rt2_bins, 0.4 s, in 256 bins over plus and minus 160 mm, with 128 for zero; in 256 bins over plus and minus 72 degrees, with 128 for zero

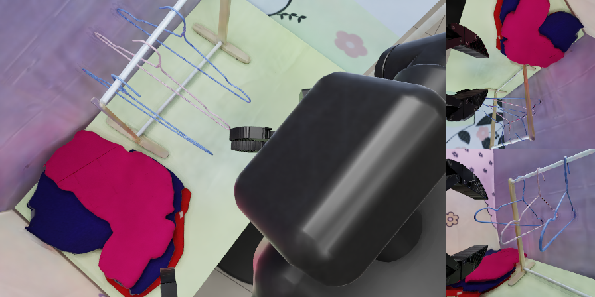R 209 -68 281, 84 54 -5, -6 0 -100, 87. L 139 245 356, 61 -53 -59, 27 -57 78, 62. Camera 127 76 1012, 11 -16 -98, -82 -58 0

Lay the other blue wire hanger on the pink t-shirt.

0 154 153 136 127 133 131 41 128 128 128 128 128 128 105
